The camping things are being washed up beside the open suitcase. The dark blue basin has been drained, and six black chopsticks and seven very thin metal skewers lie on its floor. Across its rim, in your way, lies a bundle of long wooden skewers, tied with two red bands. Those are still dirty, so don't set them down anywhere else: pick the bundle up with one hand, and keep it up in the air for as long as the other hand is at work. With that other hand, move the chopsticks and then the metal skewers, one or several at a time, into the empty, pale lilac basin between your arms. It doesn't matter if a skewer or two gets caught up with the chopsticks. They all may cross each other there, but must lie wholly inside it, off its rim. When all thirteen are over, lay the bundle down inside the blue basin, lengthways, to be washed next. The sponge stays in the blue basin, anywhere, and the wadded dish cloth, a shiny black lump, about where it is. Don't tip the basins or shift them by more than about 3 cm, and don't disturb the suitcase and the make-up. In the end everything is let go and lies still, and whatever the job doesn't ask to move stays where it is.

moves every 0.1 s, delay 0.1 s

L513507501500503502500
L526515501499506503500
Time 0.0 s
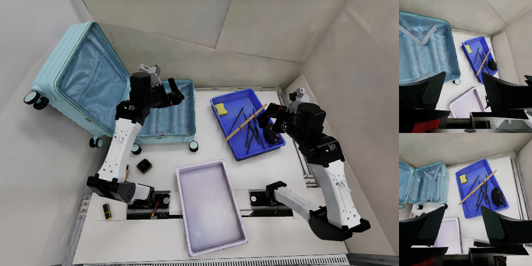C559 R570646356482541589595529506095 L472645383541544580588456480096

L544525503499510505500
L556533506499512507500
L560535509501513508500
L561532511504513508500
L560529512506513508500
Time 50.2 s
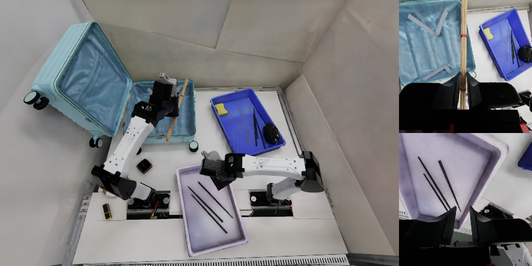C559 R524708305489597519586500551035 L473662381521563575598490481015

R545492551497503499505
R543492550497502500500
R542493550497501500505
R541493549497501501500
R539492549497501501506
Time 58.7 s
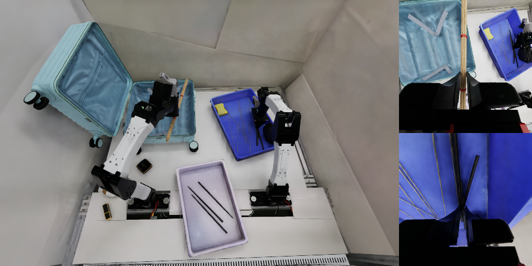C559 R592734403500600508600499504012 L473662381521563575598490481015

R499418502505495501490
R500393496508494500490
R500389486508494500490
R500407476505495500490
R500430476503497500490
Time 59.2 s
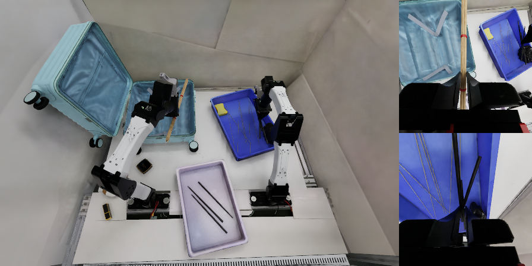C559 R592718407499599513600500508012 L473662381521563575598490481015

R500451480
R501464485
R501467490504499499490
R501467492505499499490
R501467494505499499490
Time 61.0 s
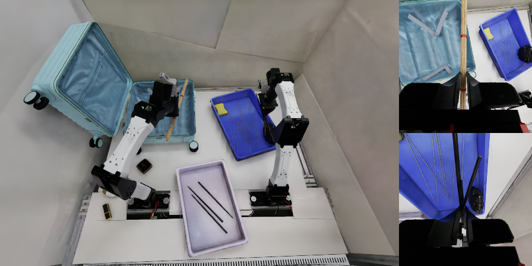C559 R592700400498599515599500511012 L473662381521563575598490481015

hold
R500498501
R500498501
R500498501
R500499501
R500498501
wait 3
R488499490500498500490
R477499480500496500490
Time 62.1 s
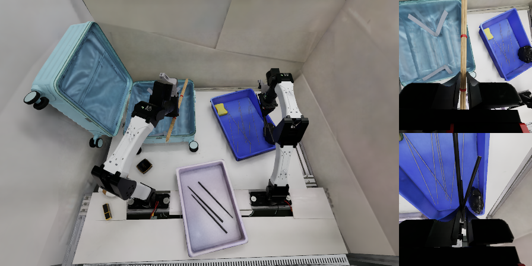C559 R592700401498599515599500511012 L473662381521563575598490481015

R460499465499494500490
R446492457500492500490
R438489455502491501490
R438491454502492501490
R442497453500493500490
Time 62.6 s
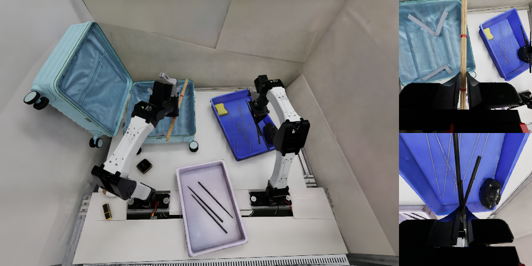C559 R576700387497599511598500522012 L473662381521563575598490481015

R445500452499494500490
R445502451498495500490
R445501449498495500490
R447500448498495499490
R448501446498495499490
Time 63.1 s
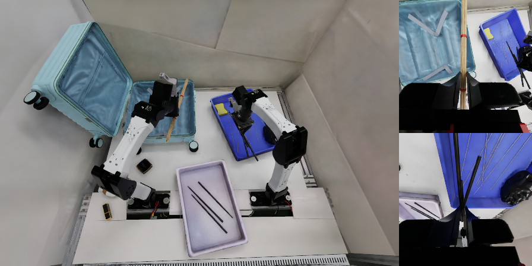C559 R553700369496599510594500535012 L473662381521563575598490481015

R452502443498495499490
R456504440497496499490
R460504438498496498490
R463504437498496498490
R467505434498495498490
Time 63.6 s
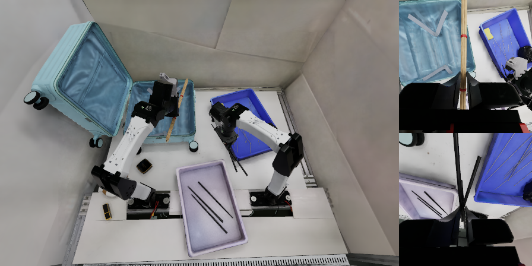C559 R533700348496600508588500547012 L473662381521563575598490481015

R470506432498495499490
R475507431499495499490
R478507430500495499490
R481508430500494499490
R482509430500495499490
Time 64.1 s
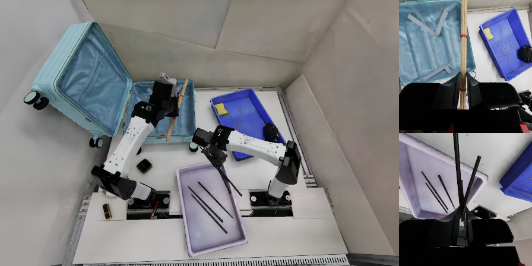C559 R519702321495600506580500559012 L473662381521563575598490481015

R484518434500495498490
R485526437500496498490
R490544450500498497490
R493558463500501497490
R497565479500503496490
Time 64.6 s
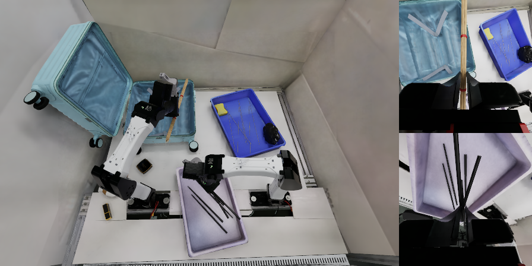C559 R511708296493600505572501569012 L473662381521563575598490481015

R497563489501504498490
R496551494501503500490
R497543494
R498532494
R501526495
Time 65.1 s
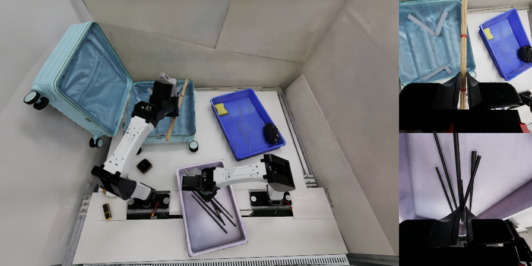C559 R510727293495600505574500567012 L473662381521563575598490481015

R504518496501500498520
R507514496501500497520
R510511496501500496518
R511511497501500495500
R512511497501501495500
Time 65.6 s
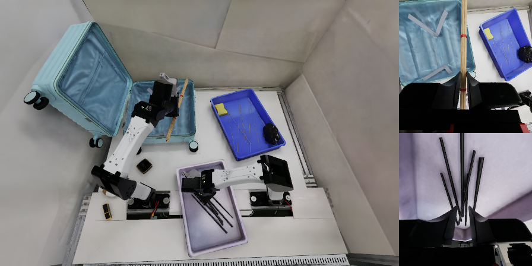C559 R508730292491599505574503567031 L473662381521563575598490481015

R513511497501501495500
R512510497501500495500
R509492500500500496500
R504473503
R504450510
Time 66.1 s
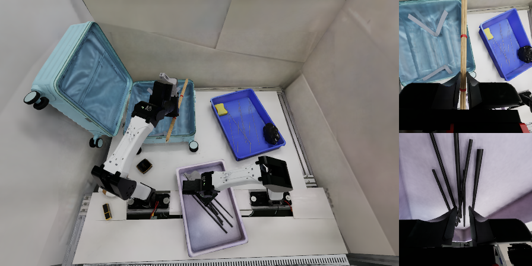C559 R511732291496600506574499567031 L473662381521563575598490481015

R503430516500502502500
R512427531501504503505
R523432546501506503505
R535453559502507500509
R539469565502507499506
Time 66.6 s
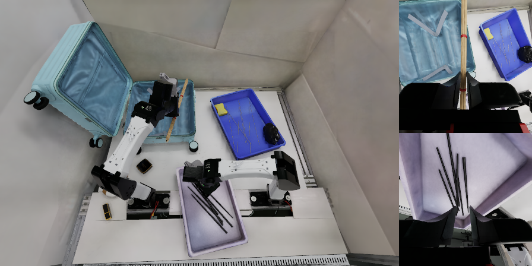C559 R512713300494600507579501561036 L473662381521563575598490481015

R538479566502506500509
R537483565502505501506
R538485564503504501509
R538486563503504501506
R537487562503503501509
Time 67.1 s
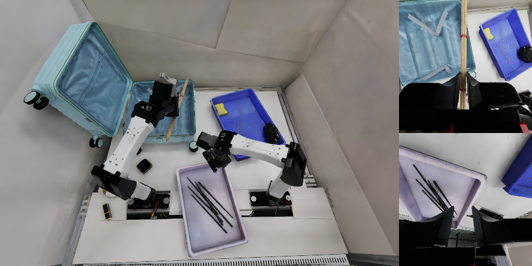C559 R524708327495599510588499547049 L473662381521563575598490481015

R535485563503504502506
R532483565503504503509
R528484568504504503505
R528487567503504503509
R529488565502503502506
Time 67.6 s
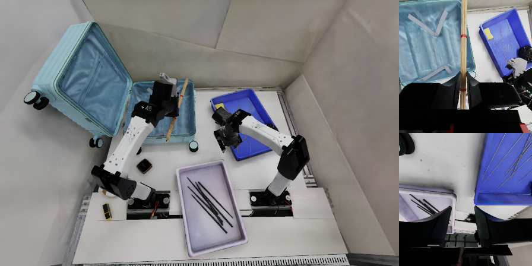C559 R538706352497599514594498534062 L473662381521563575598490481015

R529487564502504503509
R529486564503504503505
R529486563502505503509
R529486563502505503506
R529486562502505503509
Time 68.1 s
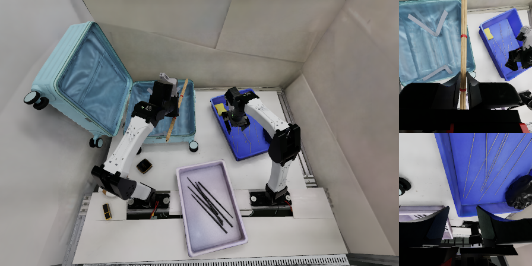C559 R550704379499598518598497522074 L473662381521563575598490481015

R530487560502505503505
R527488549501504503506
R524488539500503503500
R515490518
R508491504498498502500
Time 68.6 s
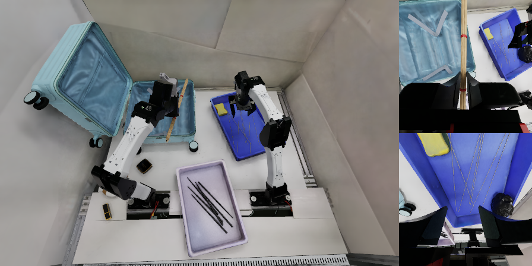C559 R560702403500597523599497511083 L473662381521563575598490481015

R503492493497497502500
R501490495499497503500
R500490498501497503500
R500490500502497503500
R500490501502498503500
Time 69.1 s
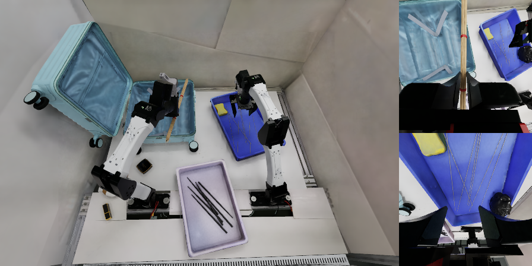C559 R561703403501598519599497511083 L473662381521563575598490481015

R501491501502499502500
R502491501
R502494501
R502495500
R501496500
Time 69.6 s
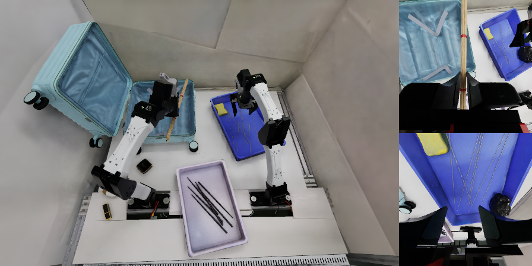C559 R561701403498598519599499513083 L473662381521563575598490481015

R500497500
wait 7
R497512503498500500500
R494526505496500500500
R491540508493500500500
R489554511491500499500
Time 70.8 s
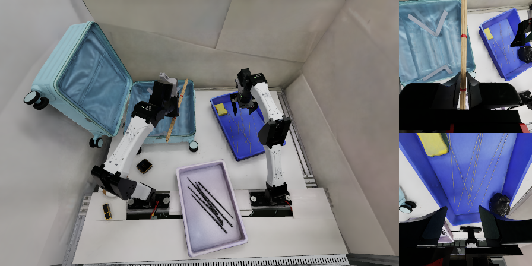C559 R561701403498598520599499513083 L473662381521563575598490481015

R487565512489500499500
R487570510489500499495
R488563508491500500495
R488554508493500500500
R488546505494500500500
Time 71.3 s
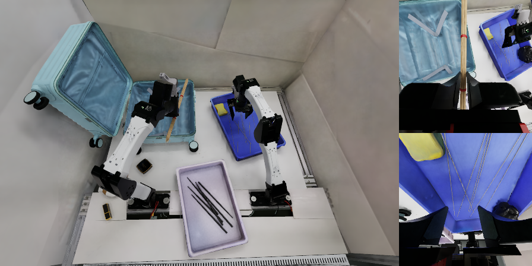C559 R560716407500599511599499513079 L473662381521563575598490481015

R490546502494501500500
R490542500495501500500
R491538499496501500500
R491537497495500500500
R492534497495500500500
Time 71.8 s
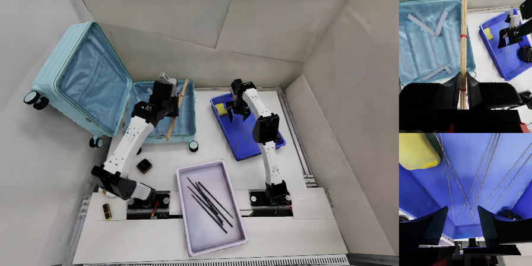C559 R559725408500600509599499513079 L473662381521563575598490481015

R492532497496500500500
R492534495495500500500
R493536493494500500500
R492533494495500500500
R492529495495500500500
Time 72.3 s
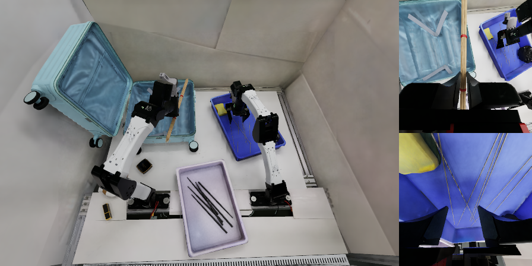C559 R559729409499600509599499513079 L473662381521563575598490481015

R493527494495500500500
R493524494495500499500
R493524494495500499500
R493524493495500499500
R493524493495500499500
R494523494495500499500
R496520494495500499500
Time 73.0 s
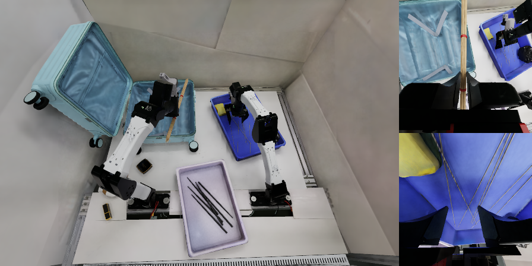C559 R558731409499600508599500513079 L473662381521563575598490481015

R499512496497501500500
R501502498
R501501499
R501501499
R501501499
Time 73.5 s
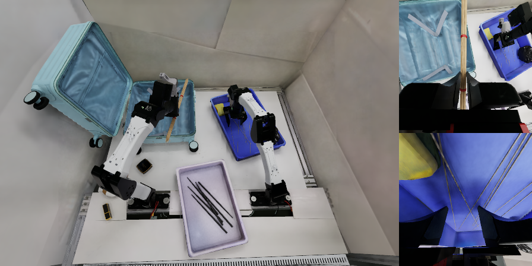C559 R557735408500600506599499513079 L473662381521563575598490481015

R501501499
R501501499
R501501499
R501501499
R501502499
R501501499
R501501499499500500486
R501501499499499500486
R502501499500498500477
R502501499500498500486
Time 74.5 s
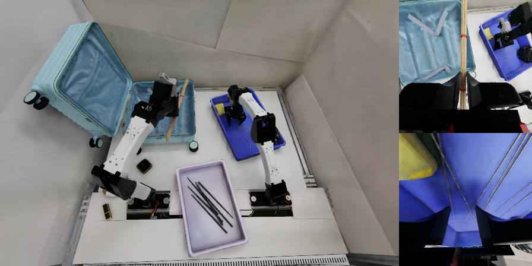C559 R557735407500600505599500512064 L473662381521563575598490481015

R502501499500498500477
R501501500500499500485
R501501500500498500476
R501501500500498500485
R501501500499498500477
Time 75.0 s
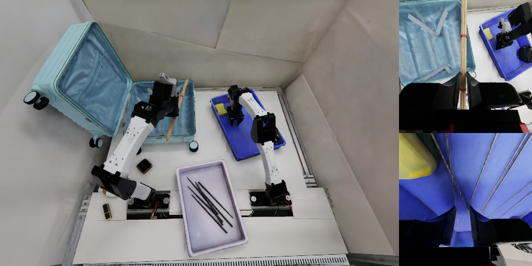C559 R557735407500600505599500513035 L473662381521563575598490481015

R501501500499499500486
R500501500499500500478
R499501500500500501487
R498501500500500501494
R498501500
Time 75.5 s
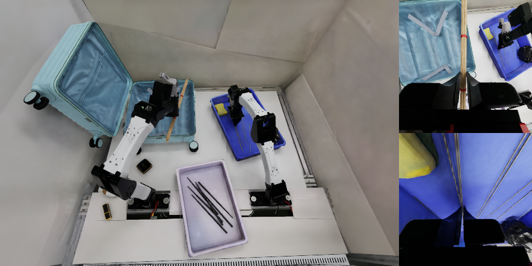C559 R557735407501600505599499514004 L473662381521563575598490481015

R498501500
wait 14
R499490498
R501462493502499501496
R504427482505497501496
R507395471507495502496
R509399475509496500496
R512393472511495500496
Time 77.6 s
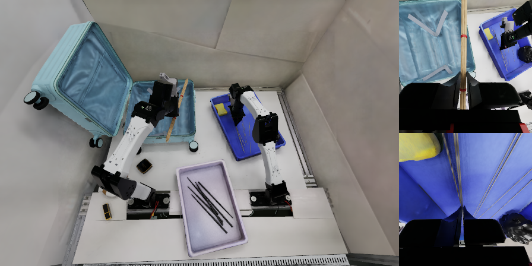C559 R557729404498600504599501515004 L473662381521563575598490481015

R512418473508496498496
R511447476503497497496
R509466483502498497496
R508475490503498497496
R507475493504498497496
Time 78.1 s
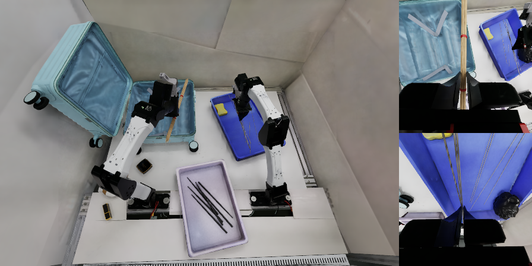C559 R559706398496599510598503517004 L473662381521563575598490481015

R507475494504498497496
R506475494504498497496
R506475496505499498496
R504478499505499498496
R503484502505500498496
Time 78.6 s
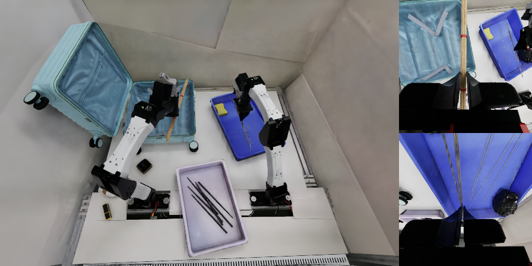C559 R560703396496599510598502519004 L473662381521563575598490481015

R502494503503500498496
R501504501
R500507501
R500507500
R500507500
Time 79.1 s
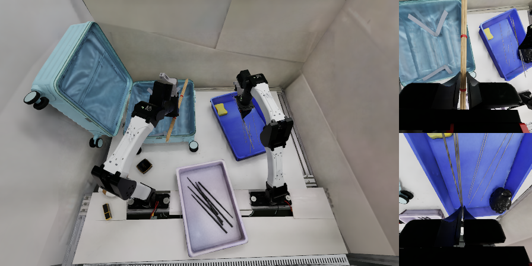C559 R560698396497599515598500519004 L473662381521563575598490481015

R500507500
R499507500
R499506500
R499505501
R499504502
R499503502
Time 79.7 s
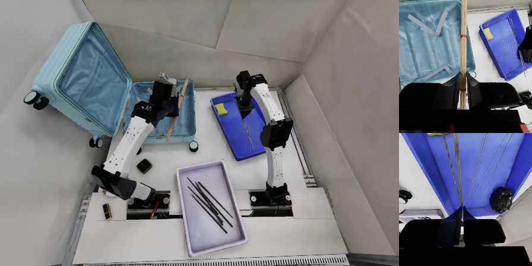C559 R560699395498599513598499519004 L473662381521563575598490481015

R499502502
R499502502
R499502501
R500502501
hold
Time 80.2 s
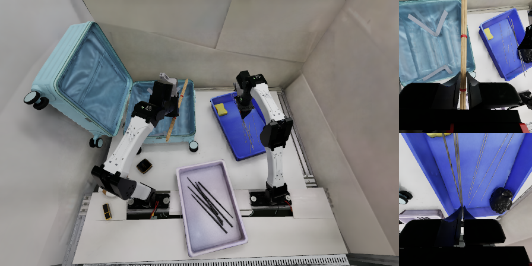C559 R560699396498599514598500519004 L473662381521563575598490481015

hold
hold
hold
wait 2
R491498487500498501496
R482499474499497500496
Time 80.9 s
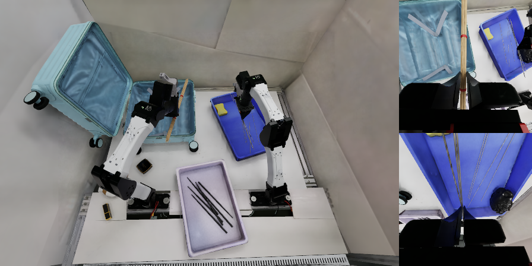C559 R560700396498599513598499519004 L473662381521563575598490481015

R471498455498495500496
R462489444501494501496
R459482441504494502496
R459482441504495502496
R461487443503497502496
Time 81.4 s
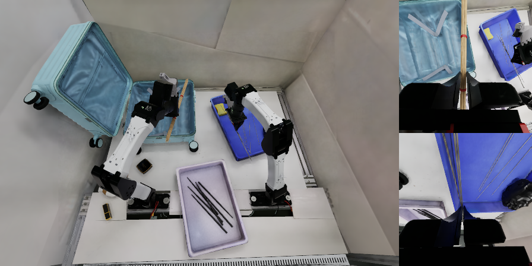C559 R548702377499600507595499531004 L473662381521563575598490481015

R463494442501498501496
R466498439500498500496
R467497438500498500496
R469496437501498500496
R471495437501498500496
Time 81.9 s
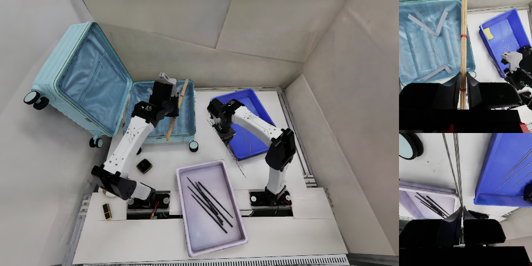C559 R531701352498600505591500542004 L473662381521563575598490481015

R475497435501498500496
R477499434501498500496
R481501433501499500496
R483502433501499500496
R486503433501499500496
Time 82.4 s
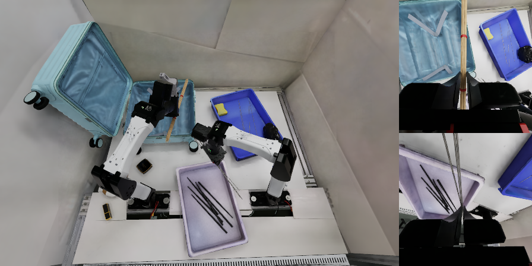C559 R519702325498600504585500553004 L473662381521563575598490481015

R488504433502498500496
R490509435502498501496
R491514437502498501496
R494530453
R495544468502503501496
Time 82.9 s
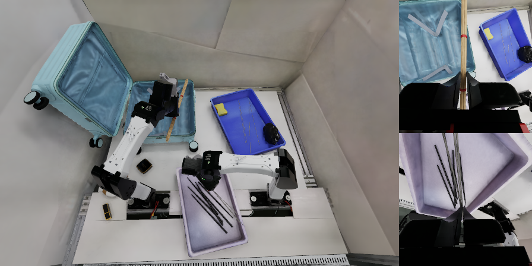C559 R512707297498600503577500564004 L473662381521563575598490481015

R498552487502505501496
R497553499502505502496
R496547503502505502496
R496540504502504503496
R496529504502504503496
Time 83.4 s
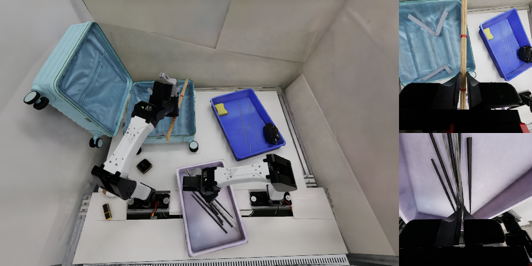C559 R513724291499600503578499563004 L473662381521563575598490481015

R498521504502503502496
R499513504502503501520
R502509504502503500520
R505506504502503498517
R508506504502503498500
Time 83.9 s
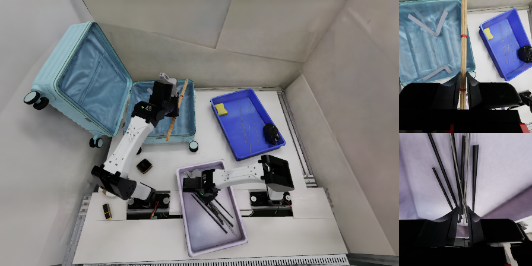C559 R510730291495600503578502563022 L473662381521563575598490481015

R509506504502503497500
R509506504502503497500
R507504503502502497500
R505488504
R504472505
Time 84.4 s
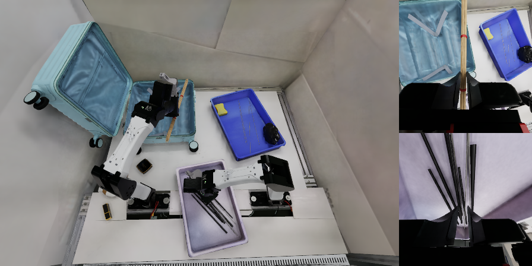C559 R511731291496600505579500561023 L473662381521563575598490481015

R507452511500501499500
R505433516500502502500
R515431531501505503500
R527437543501506502500
R540457553501508500508
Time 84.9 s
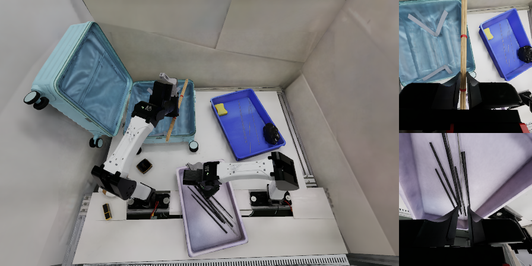C559 R512716297495600506582501557023 L473662381521563575598490481015

R545472557501508499508
R544482558502507499509
R545488556502506499500
R545490555502505499506
R544490555502505500500
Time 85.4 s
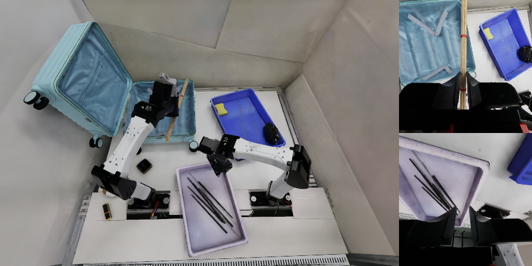C559 R527708321496600509592500540034 L473662381521563575598490481015

R543489555502504501507
R542489554502504501500
R540489555503504501506
R537487557503504502500
R534486560504504502506
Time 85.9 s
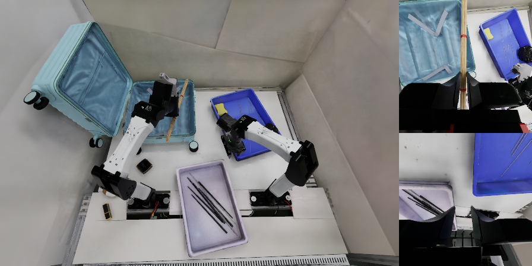C559 R544707343499599511597499524043 L473662381521563575598490481015

R533488561503505502500
R534489559503505502507
R534488559503505502500
R534488559503505502507
R534487559503505502500
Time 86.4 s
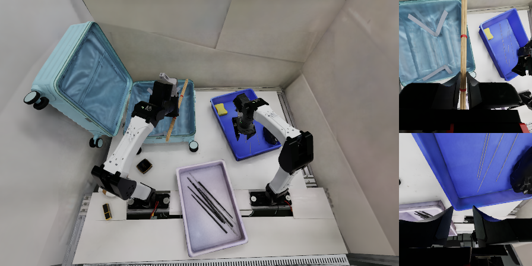C559 R558705368501599515600498508052 L473662381521563575598490481015

R534488558503506502506
R534488557502506502500
R534489555502506502506
R534489554502506502500
R529490544501505502505
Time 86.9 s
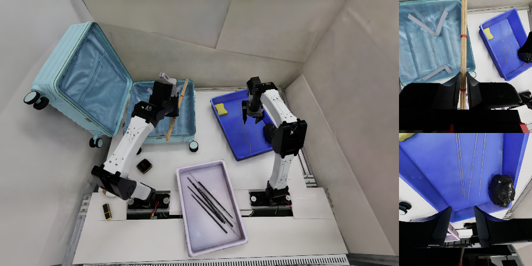C559 R573703392503598518600498493061 L473662381521563575598490481015

R525490535500504502500
R514491517
R506492503
R501493494498497502500
R499492495499497502500
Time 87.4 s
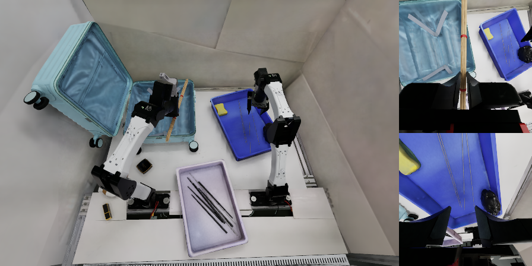C559 R580702405505598519599498486064 L473662381521563575598490481015

R499492499501497502500
R499492500501497502500
R499493501502497502500
R499494501502498502500
R500497500
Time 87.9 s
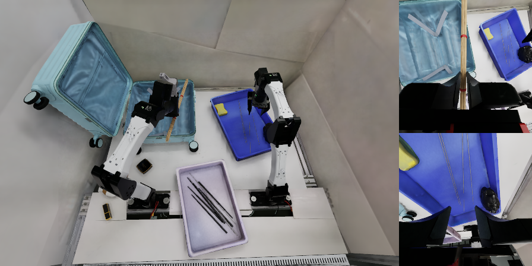C559 R580701404504598518599498488064 L473662381521563575598490481015

R501497500
R501497501
R500497500
R500497500
R500498500
